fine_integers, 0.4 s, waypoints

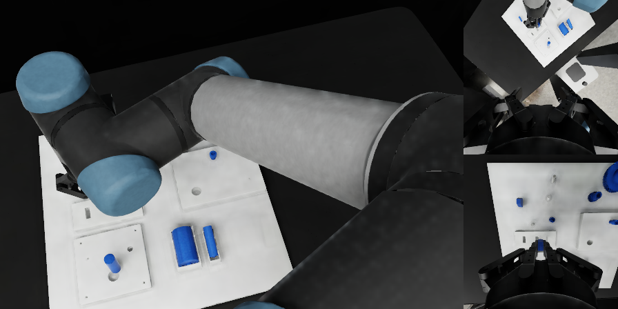R 523 92 64, 0 0 -100, -6 -100 0, 11. L 326 249 324, 1 1 -100, -69 -73 -2, 85. Camera 149 6 757, 48 -16 -86, -30 -95 1
52310,9230,6359,31377,-864,-54,1132,32554,24921,32398,-29046,11552,-27,8493

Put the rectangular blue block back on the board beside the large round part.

59532,-3371,6403,31386,-865,-20,8,32552,24923,32392,-29046,11552,-25,8499
